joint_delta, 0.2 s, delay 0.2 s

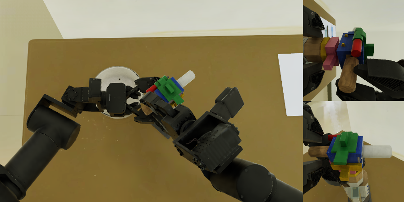R joints -10 -40 40 -143 -118 -24 -71, 382 -37 273, 54 44 -72, -60 -40 -69, 35. L joints -39 20 -65 -54 44 -28 -63, 417 -87 199, -9 -100 -2, -100 9 -1, 47. Camera 154 -16 1156, 27 -3 -96, -10 -100 0

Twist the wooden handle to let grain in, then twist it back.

R495387488475474623553493 L500500500500500500500456
